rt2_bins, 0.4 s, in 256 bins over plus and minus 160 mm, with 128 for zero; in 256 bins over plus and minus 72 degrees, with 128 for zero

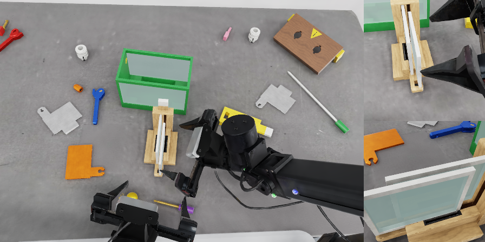R 256 -25 74, 35 78 -52, 92 -40 1, 114. L 143 20 121, 83 -28 -49, -31 -95 2, 113. Camera 1 4 704, 46 -7 -89, -4 -100 5

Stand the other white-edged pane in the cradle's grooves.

0 135 128 129 128 128 127 0 128 128 128 128 128 128 2
